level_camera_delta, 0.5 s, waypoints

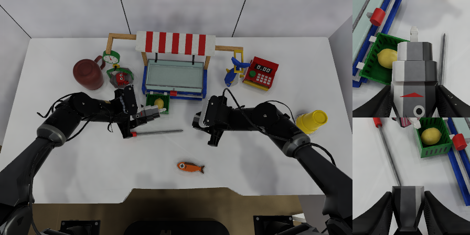R 70 650 201, -65 73 19, 25 -3 97, 32. L -108 664 226, 56 80 20, 24 7 -97, 46. Camera 757, 0 95 31, 100 0 0

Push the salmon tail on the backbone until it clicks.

R499529487497477499493 L545521469495516503489
